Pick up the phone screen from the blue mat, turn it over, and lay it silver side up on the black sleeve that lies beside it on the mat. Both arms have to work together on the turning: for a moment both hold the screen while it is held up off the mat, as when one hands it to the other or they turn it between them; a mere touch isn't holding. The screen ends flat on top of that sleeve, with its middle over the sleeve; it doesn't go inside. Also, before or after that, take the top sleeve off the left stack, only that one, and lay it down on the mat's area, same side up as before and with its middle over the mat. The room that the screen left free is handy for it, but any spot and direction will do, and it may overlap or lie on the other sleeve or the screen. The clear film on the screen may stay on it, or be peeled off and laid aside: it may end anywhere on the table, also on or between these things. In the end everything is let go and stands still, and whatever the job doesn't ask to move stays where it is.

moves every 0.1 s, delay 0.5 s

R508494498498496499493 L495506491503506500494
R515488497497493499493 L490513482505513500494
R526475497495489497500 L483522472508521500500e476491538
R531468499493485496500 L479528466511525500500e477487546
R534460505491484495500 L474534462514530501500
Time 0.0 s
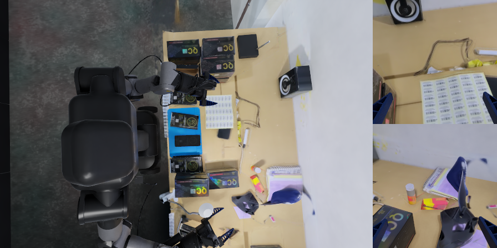C586 R548734153587527542544500410102e425708142 L537734307583555491490499401102e427734314

R534456511490483494500 L474533459513532501500
R529454520489483492500 L475531461513532500500
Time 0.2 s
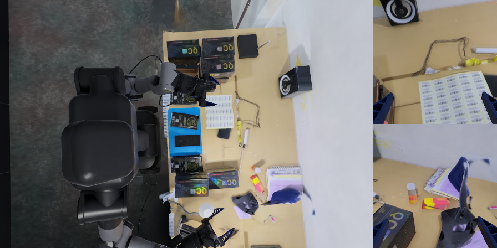C586 R551732152584528546548498413096e429707141 L536736303583554485480502402097e424733317

R526453524489485491500 L476530462513533500500
R518456530488485490500 L478527464513533500500
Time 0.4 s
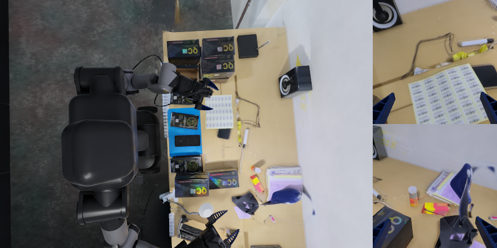C586 R556727152579528554558492419096e438703138 L532741296579555474463510408097e420731325

R514456533488485489500 L479525467513533500500
R508460538489486489500 L481523468513533500500
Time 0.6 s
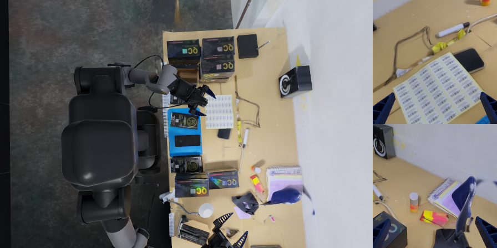C586 R564717156572530563569482430096e452697136 L525749285569559459437521425097e419727334

R504462541489487488500 L482522470514533500500
R496467545488487487500 L483520472513533499500
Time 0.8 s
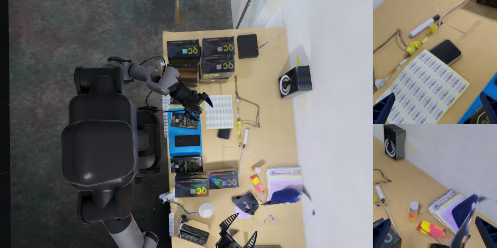C586 R567710160568531567574474437096e458693136 L522754279561563451425526439097e421725338

R492469546488488486500e501490497 L484520474513533499500
R488474547489489485500e497493496 L485519477513532500500
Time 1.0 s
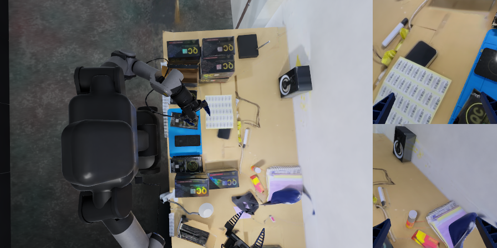C586 R570700168562532572578461451096e465688137 L516760270544569443410531468097e429722343

R484479547489489486500 L486517476513533500500
R479486548490489486500 L488516479513533499500
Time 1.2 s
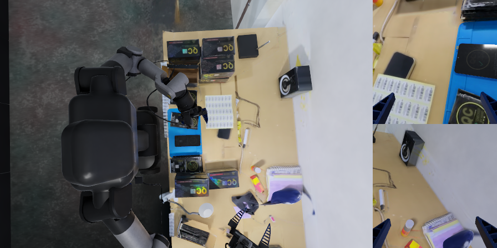C586 R571694174559532574578453459096e467686138 L513764265534573441406533488097e436720343

R477487548491489485500 L489515481513533499500
R474492547491490486500 L490514483513533499500e548477469
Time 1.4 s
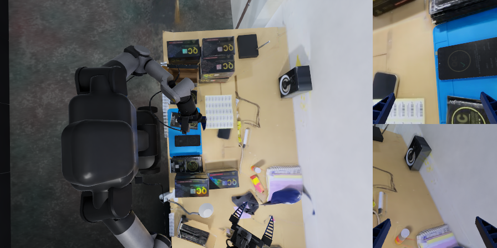C586 R570688184556533576576442470096e468684138 L509768260520579442407534514097e445719342

R473494547492491486500 L491513484513533499500e547473465
R470498547493491486500 L495513490514534499500
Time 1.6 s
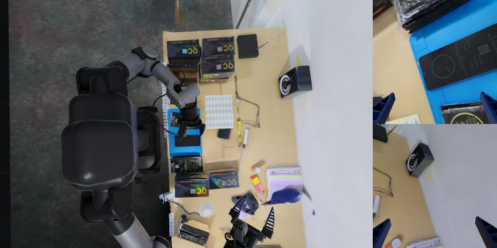C586 R567683193553533578571433480096e467684137 L506772255506584447413531539097e454717338

R468501546493491486500 L494513490514534499500
R470504541495491487500 L496510492512529499500
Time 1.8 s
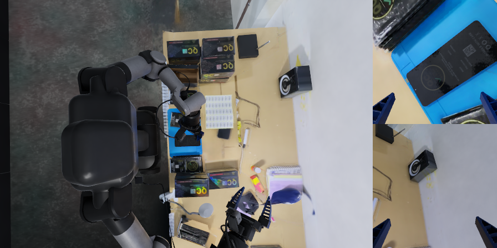C586 R562680203551533580564424490096e467684137 L503776252494589455426527562097e464714332

R473505537496492489500 L497509494510525499500e519479460
R481505526497495492500 L499506498508519499500e515479470
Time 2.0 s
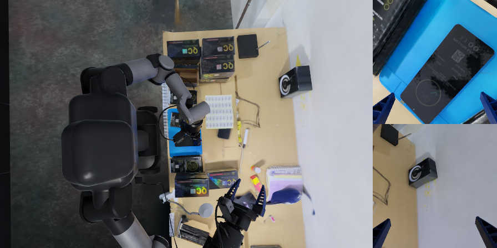C586 R557678212549532581556417499096e466686137 L501779248485593466443521580097e472710324

R485503519498496494500 L502504500507514498500
R493503509499498498500 L501502500503507499500
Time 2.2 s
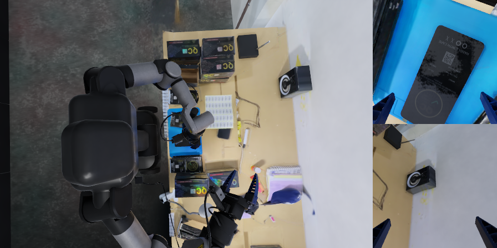C586 R551678222548531582547412506096e465688137 L499782247478595480466512593097e478707315

R497502503
hold
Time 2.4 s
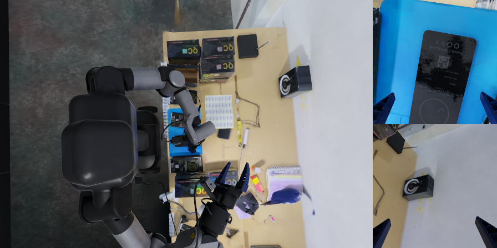C586 R546679229546530584538408511096e464690138 L498784245475596490484506598097e482703307

hold
hold
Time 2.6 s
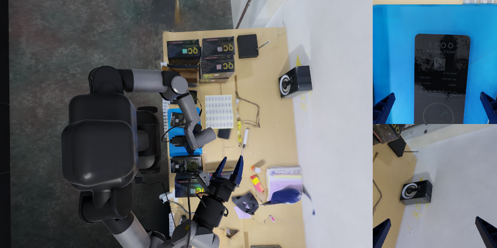C586 R543679233545529585534407514096e464691138 L498785245476597498494501600097e484701302

L501503501501500500489
L501505501501500500489
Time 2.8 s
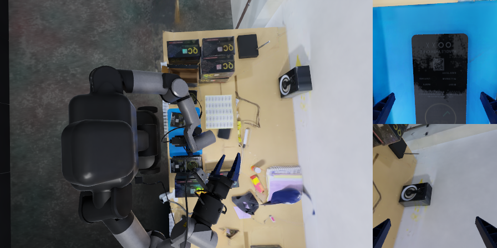C586 R542680234544529585534407514096e463691138 L498785245476597499496500600097e484700301

L501505500500501500494
L501506500e505490497
L500507500e507488496
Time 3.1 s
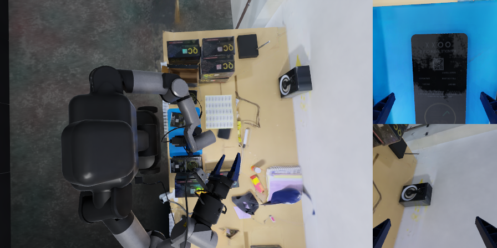C586 R542680234544529585534407514096e463691138 L498785245476597499496500600097e484700301

L504505504
L503505502
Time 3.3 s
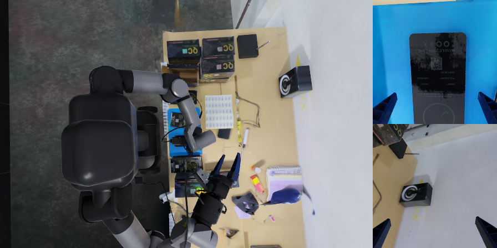C586 R542680234544529585534407514096e463691138 L499786245476597500496500600086e484700300

L501506500500501500500
L500506499e503494494
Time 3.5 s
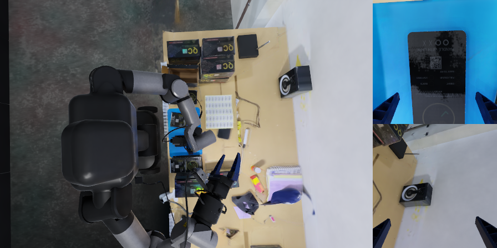C586 R542680234544529585534407514096e463691138 L498787244475597498497501600086e485699300

L499506500e504492494
L502505502
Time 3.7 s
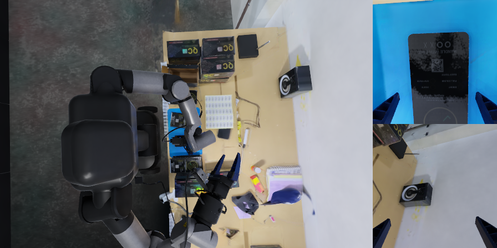C586 R542680234544529585534407514096e463691138 L499788245476597499497500600086e486698300

L501504501
L500504499
